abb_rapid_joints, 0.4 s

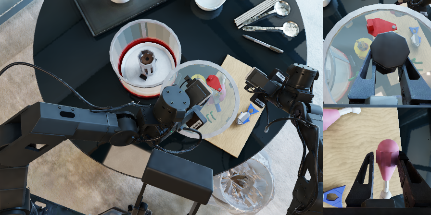R joints 11 122 -111 17 19 -65, 556 -172 72, 42 48 -77, 90 -29 32, 28. L joints -58 102 -79 -13 32 9, 410 -24 246, 70 -41 -59, -51 -86 -1, 26. Camera 239 19 960, 15 6 -99, 34 -94 0
T_ROB_R: MoveAbsJ [11.1,122.1,-111.3,17.2,18.8,-64.8], vmax, fine, tool0;
T_ROB_R: g_MoveTo 28.0;
T_ROB_L: MoveAbsJ [-57.5,102.3,-78.6,-13.2,32.2,9.2], vmax, fine, tool0;
T_ROB_L: g_MoveTo 25.7;

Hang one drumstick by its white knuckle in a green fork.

T_ROB_R: MoveAbsJ [10.2,117.8,-101.8,11.7,23.4,-47.9], vmax, fine, tool0;
T_ROB_R: g_MoveTo 3.0;
T_ROB_L: g_MoveTo 0.0;
